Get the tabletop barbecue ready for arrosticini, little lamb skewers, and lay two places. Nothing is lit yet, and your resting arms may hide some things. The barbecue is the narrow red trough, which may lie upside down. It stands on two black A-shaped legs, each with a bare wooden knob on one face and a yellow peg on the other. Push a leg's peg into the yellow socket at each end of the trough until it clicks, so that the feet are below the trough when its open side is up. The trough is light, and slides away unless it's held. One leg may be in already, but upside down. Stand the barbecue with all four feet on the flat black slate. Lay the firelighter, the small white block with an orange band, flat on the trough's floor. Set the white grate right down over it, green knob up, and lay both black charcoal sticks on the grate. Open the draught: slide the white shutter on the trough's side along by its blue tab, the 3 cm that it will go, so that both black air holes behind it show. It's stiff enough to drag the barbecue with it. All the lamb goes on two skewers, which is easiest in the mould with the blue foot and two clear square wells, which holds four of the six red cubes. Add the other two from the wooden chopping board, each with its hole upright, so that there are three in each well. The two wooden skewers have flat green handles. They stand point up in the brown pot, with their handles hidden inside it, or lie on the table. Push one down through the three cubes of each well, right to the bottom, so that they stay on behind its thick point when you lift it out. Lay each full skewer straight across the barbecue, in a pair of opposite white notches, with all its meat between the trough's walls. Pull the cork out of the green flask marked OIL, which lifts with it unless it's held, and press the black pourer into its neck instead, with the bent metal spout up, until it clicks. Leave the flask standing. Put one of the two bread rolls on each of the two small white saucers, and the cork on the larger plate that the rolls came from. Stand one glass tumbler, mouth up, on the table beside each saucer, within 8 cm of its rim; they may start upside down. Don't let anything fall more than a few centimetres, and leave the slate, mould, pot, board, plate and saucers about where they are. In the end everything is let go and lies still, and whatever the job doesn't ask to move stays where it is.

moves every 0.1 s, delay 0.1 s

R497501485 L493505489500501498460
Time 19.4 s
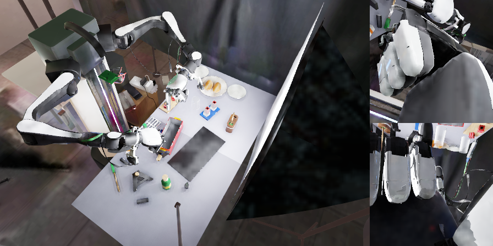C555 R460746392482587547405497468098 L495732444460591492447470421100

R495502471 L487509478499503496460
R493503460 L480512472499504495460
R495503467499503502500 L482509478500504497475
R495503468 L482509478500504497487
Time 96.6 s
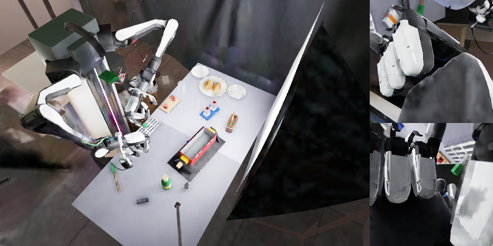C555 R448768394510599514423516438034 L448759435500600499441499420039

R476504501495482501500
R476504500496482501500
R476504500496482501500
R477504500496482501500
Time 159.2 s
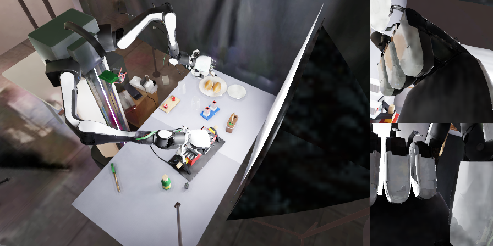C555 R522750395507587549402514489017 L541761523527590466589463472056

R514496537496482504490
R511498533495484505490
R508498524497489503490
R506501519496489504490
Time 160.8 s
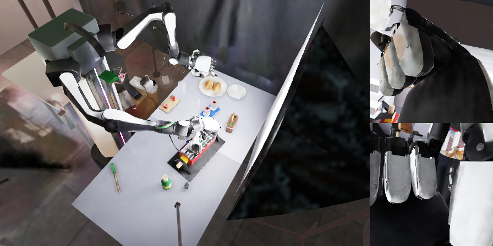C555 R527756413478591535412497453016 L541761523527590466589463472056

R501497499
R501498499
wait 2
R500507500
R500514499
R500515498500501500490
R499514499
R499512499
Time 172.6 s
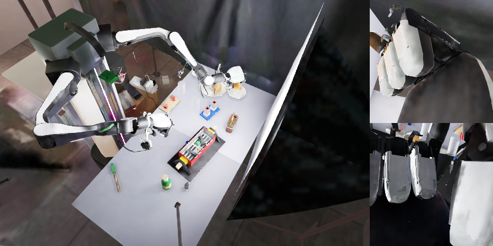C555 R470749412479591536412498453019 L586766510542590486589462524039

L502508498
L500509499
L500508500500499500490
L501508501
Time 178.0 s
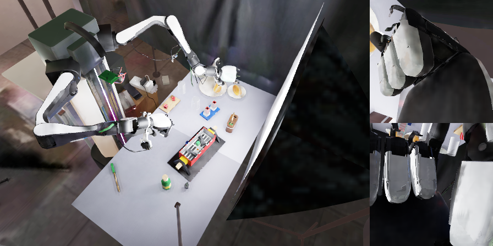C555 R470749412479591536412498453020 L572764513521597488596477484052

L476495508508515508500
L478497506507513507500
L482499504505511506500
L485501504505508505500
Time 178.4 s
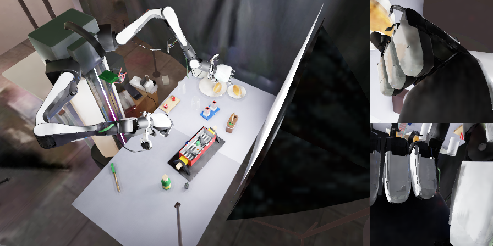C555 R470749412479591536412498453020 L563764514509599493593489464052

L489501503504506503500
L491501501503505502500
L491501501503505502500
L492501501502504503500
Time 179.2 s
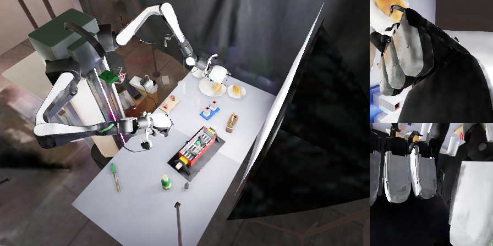C555 R470749412479591536412498453020 L556765515501600499587499452052

hold
hold
hold
L503510498500496500506
L506517497499493500506
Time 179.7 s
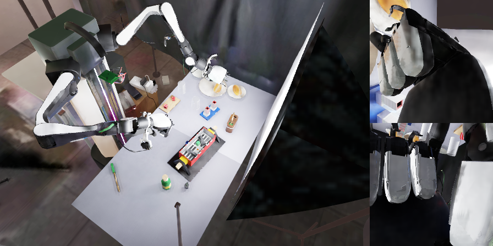C555 R470749412479591536412498453020 L555765515500600500587500451052

L504520493498494500505
L501519494499497500505
L500516497499498501505
L501513499500498500505
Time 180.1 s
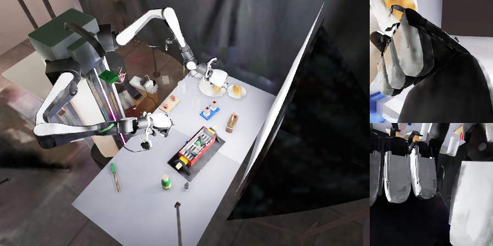C555 R470749412479591536412498453020 L556771514500600501590500456054

L501509500
L500508500
L500509500
L501509500
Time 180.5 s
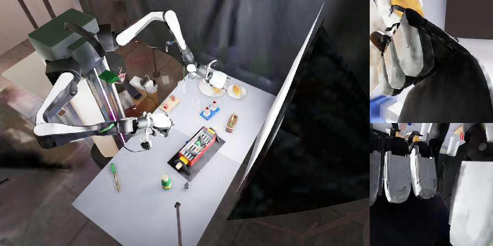C555 R470749412479591536412498453020 L557775514500600500591500458054

L501509499
L500507499
L500504500
hold
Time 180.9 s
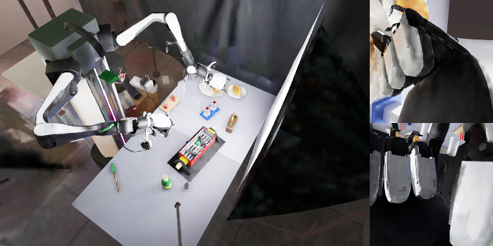C555 R470749412479591536412498453020 L557777514500600500591500458054

hold
hold
L501500500500500500460
L500500499500500500460
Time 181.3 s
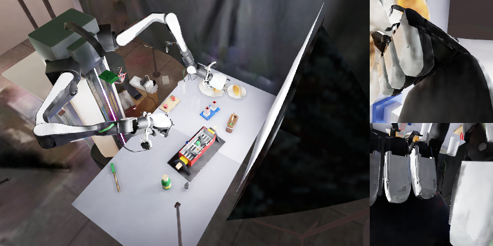C555 R470749412479591536412498453020 L557778515500600500591500458050

L500500499500500500460
L500500500500500500462
L500500500500500500462
L500500500500500500462
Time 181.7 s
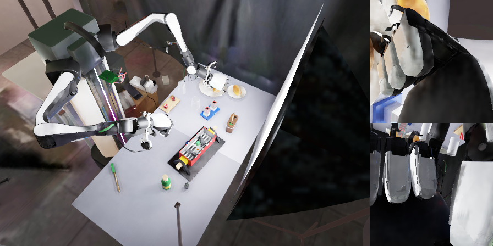C555 R470749412479591536412498453020 L557778514500600500591500458043

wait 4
L500485500
L500470499
L495469513498496499490
L489475527498492498490
L490485525501494499490
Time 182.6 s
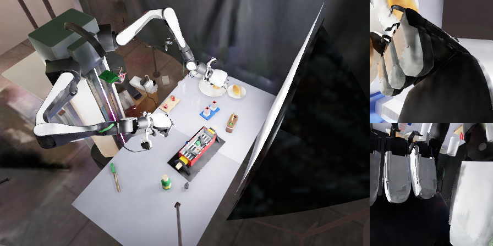C555 R470749412479591536412498453020 L555770516500600499592500460043

L488490523501494500490
L484492527500493499490
L480494532501492500490
L479493534502493500490
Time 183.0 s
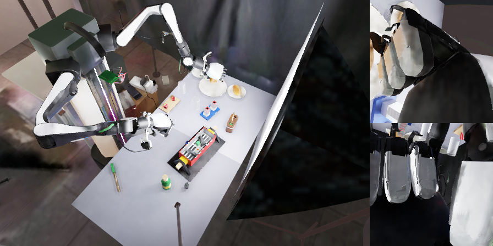C555 R470749412479591536412498453020 L549767526500600499595500469043

L480492534501492499490
L482492534503492499490
L480497532503492500490
L479501532501492500490
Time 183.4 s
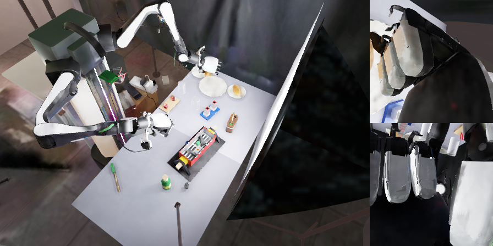C555 R470749412479591536412498453020 L542766538500600500598500480043

L479502530502493500490
L487500521503496500490
L489502515501497500490
L490504514500496500490
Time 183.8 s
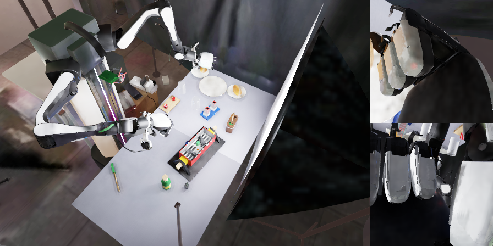C555 R470749412479591536412498453020 L535766548500600501599500489043

L489505515501496500490
L490505512500497500490
L491505510500497501490
L495503506
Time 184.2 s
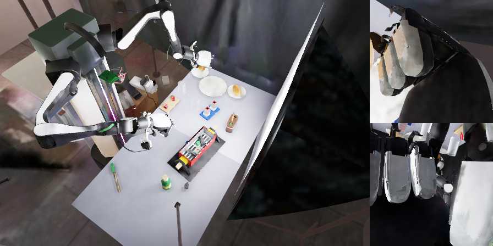C555 R470749412479591536412498453020 L533767552501600500600499493043

L498504502
L500506501
L501507500
L500509500
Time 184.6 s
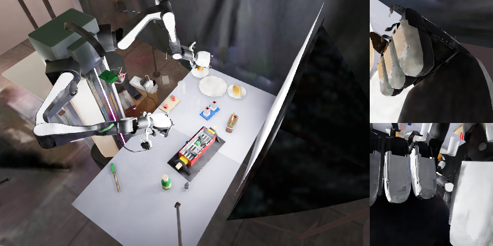C555 R470749412479591536412498453020 L531769554500600500600500495043

L502508501
L502504500
L501502500
hold
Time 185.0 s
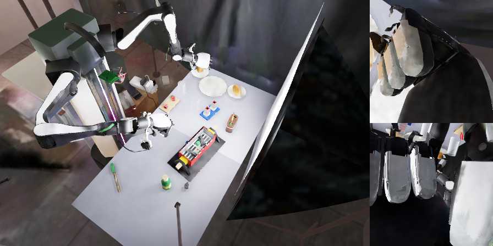C555 R470749412479591536412498453020 L530772554499600501600501495043

hold
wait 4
L500504500
L500507500499499501490
L500509500498499502490
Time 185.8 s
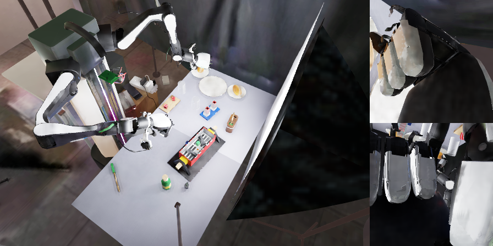C555 R470749412479591536412498453020 L531773554500600501600500495043

L499509500498499503490
L499507500
L500507500
L500508500
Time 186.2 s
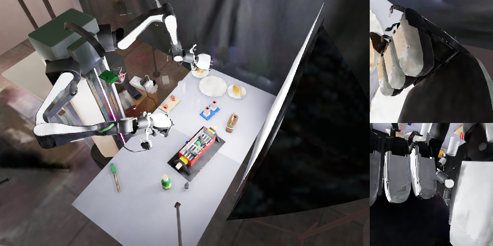C555 R470749412479591536412498453020 L531775554497600499600503496043

L500506500
L499504499
hold
hold
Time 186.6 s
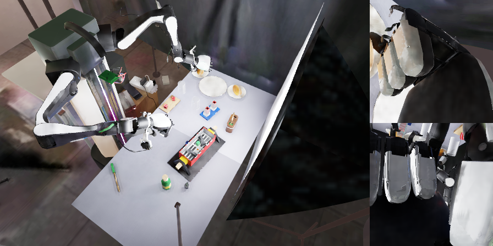C555 R470749412479591536412498453020 L531777554496600499600504496043

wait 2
L500500500500500499540
L500500500500500499540
L500500500500500500530
L499501500500500501519
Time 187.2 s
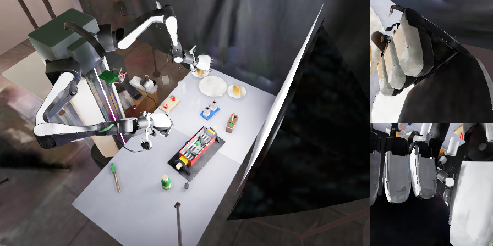C555 R470749412479591536412498453020 L531777554498600499600502496061

L500500500500500500512
L500500500500500500508
L500500500500500500506
L500500500500500500505
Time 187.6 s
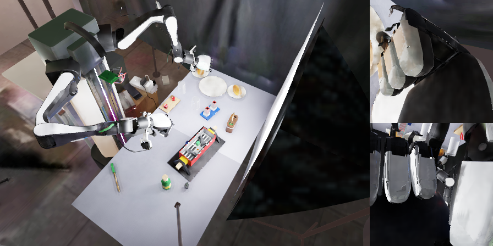C555 R470749412479591536412498453020 L531777554498600499600502496071

L500500500500500500505
L500500500500500500505
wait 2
L499486494
L499473488
L497468484495500499500
L496469483490500497500
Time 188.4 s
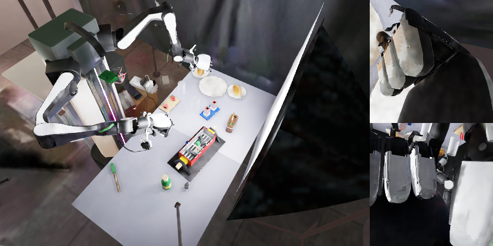C555 R470749412479591536412498453020 L530773551497600497600503496072

L484481483488500498500
L474492481485499499500
L479499488491500500500
L476504489492500501500
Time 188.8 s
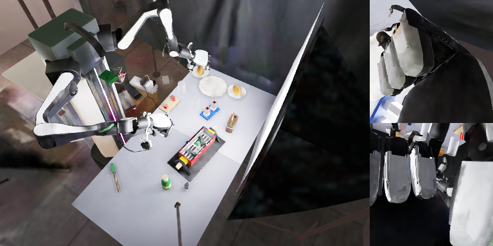C555 R470749412479591536412498453020 L525766543501598478600498498072

L472506484487499501500
L475505488490500501500
L472505487489500501500
L468506483485499500500
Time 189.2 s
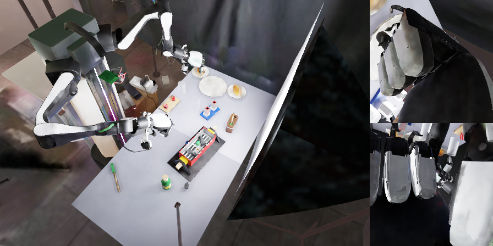C555 R470749412479591536412498453020 L517767538501593462600498499072

L475505488490500501500
L474505488489500502500
L473504483485499501500
L480503489490500500500
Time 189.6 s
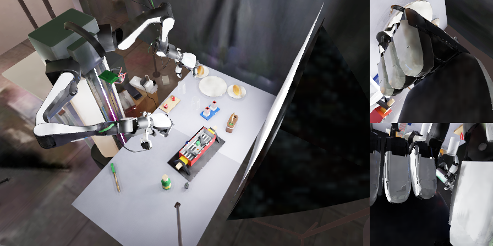C555 R470749412479591536412498453020 L507768531501584445600498500072

L483503487490501501500
L487501484488501501500
L490500485489501501500
L494501488491501501500
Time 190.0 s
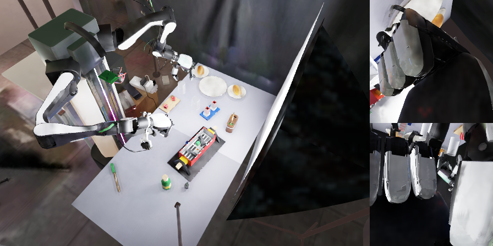C555 R470749412479591536412498453020 L502769525500574433600499499072

L497501489493502500500
L498501490495502500500
L499501492495501500500
L500500492495501500500
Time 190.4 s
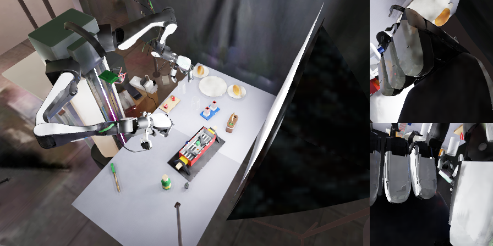C555 R470749412479591536412498453020 L500769521498567426600500498072

L500500492496502500500
L500500492496502500500
L501500494496501500500
L500501497
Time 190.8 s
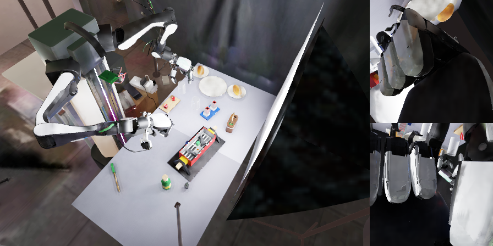C555 R470749412479591536412498453020 L500769518497563423600500496072

hold
hold
hold
hold
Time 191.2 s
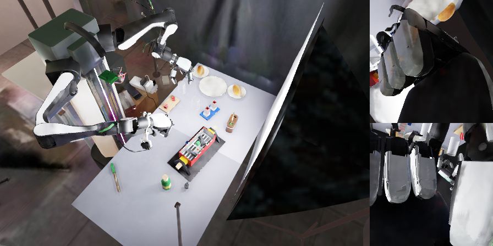C555 R470749412479591536412498453020 L500769518497562422600500496072

L500507498
L499513497
L498515497
L498513498
L499509497
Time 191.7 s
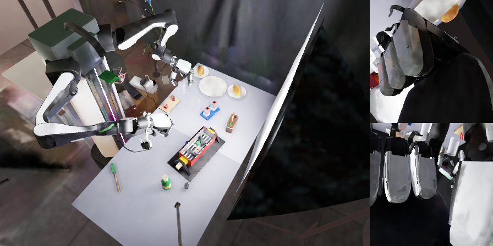C555 R470749412479591536412498453020 L500773517496562421600499495072

L499507495
L499505494
L499505494
L500505495
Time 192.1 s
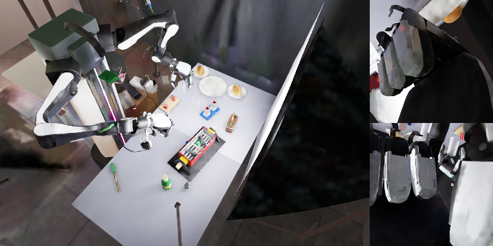C555 R470749412479591536412498453020 L500775515496562421600499495072

L500505495
L499503498
hold
hold
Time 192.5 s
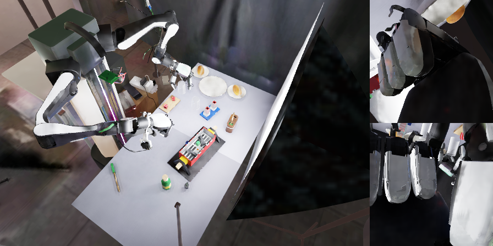C555 R470749412479591536412498453020 L500777513496561421600499495072

hold
L500500501501499501460
L500500500501500501460
L500500500500500500460
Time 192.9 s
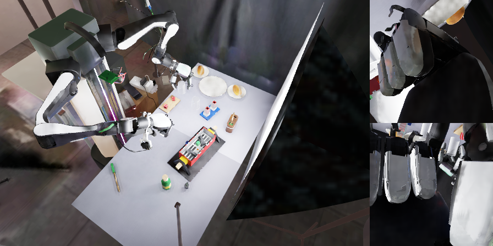C555 R470749412479591536412498453020 L499777513496562421600500495057

L501500500500500499460
L500500500500500500460
L500499500500500500460
hold
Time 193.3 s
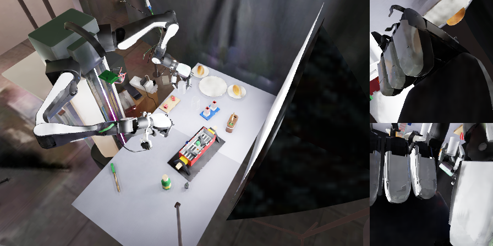C555 R470749412479591536412498453020 L499777513496562422600500495049

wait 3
L499485500
L499469500
L502463499503502499490
L504465497505504498490
L504476489509509497490
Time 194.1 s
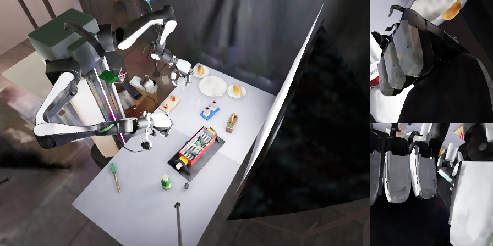C555 R470749412479591536412498453020 L499770514496563422600502495049

L504486483513512496490
L502489475511513497490
L501488472510513497490
L501488472511514497490
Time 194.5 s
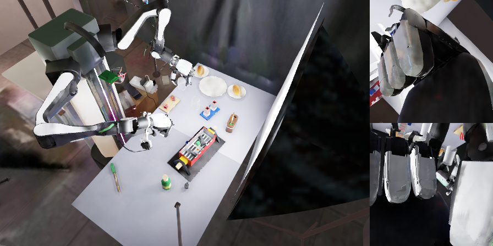C555 R470749412479591536412498453020 L499764509487576436598500481049

L500487471510514497490
L498487471509514498490
L497487472508514498490
L496486473507514498490
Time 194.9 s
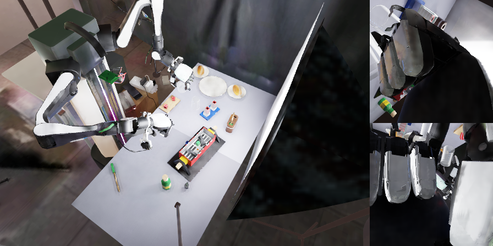C555 R470749412479591536412498453020 L499761499478588459590503457049

L496486473507514498490
L496486474506515498490
L495485474505515498490
L499485478506516498490
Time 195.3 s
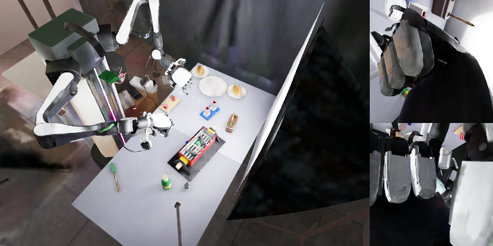C555 R470749412479591536412498453020 L498756490475594478579506439049

L501484478504515498490
L500484478502515498490
L500484480502516498490
L499485482502516497490
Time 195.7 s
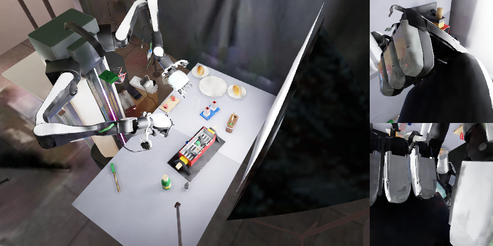C555 R470749412479591536412498453020 L497750483477597495561510421049

L498486482500516497490
L498488483500517496490
L498489484500516496490
L497493484500516496490
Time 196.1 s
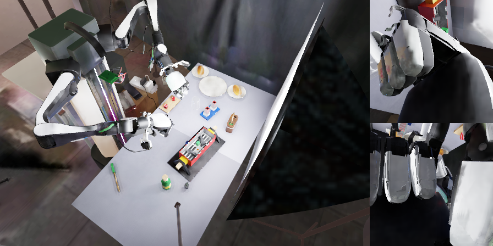C555 R470749412479591536412498453020 L498745477486599505540510409049

L495497482499517496490
L496499482499518494490
L497499481499518493490
L499501481500518492490
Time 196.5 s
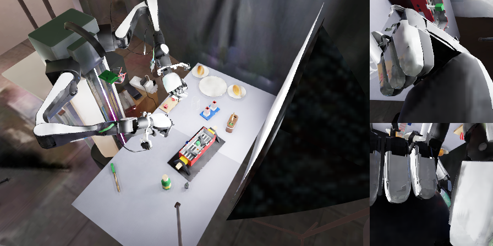C555 R470749412479591536412498453020 L497743471496600507519507402049

L500502481500518492490
L501505480499519492490
L501506480498519492490
L501509480498518492490
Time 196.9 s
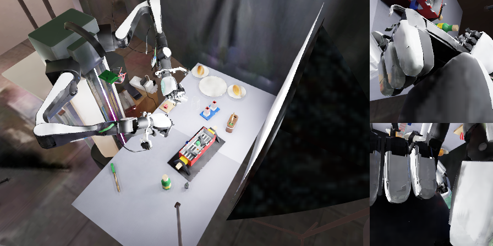C555 R470749412479591536412498453020 L498744464511599506494507400049

L500512480497517493490
L498518480496516493490
L497521480495515492490
L493527481494513493490
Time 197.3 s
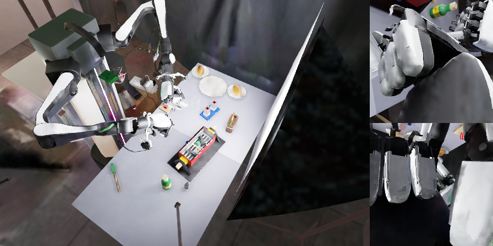C555 R470749412479591536412498453020 L499748456528596498470506405049

L491530481492513491490
L488535483491511491490
L487538485491510490490
L486539488491508491490
